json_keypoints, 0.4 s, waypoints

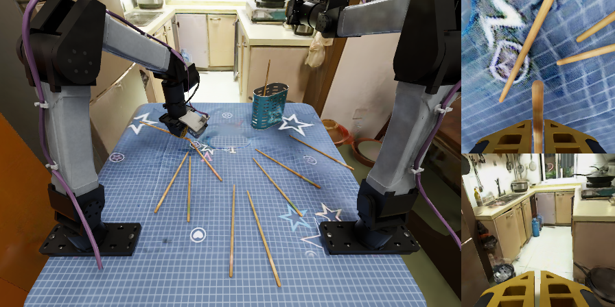R 558 -194 392, 95 30 3, 31 -95 -9, 0. L 344 162 60, 10 2 -100, -86 51 -7, 5. Camera -237 4 478, 76 -1 -66, -1 -100 0
{"right": {"points": [443.7, -230.1, 388.4, 554.8, -184.1, 392.9, 561.0, -203.1, 391.1]}, "left": {"points": [332.6, 160.1, 179.9, 333.7, 168.4, 59.5, 354.8, 155.9, 61.4]}}

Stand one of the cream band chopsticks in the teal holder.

{"right": {"points": [432.5, -245.3, 385.5, 537.1, -180.2, 381.6, 555.0, -233.2, 378.4]}, "left": {"points": [334.7, 138.0, 213.0, 341.9, 120.4, 94.1, 359.9, 112.6, 98.1]}}
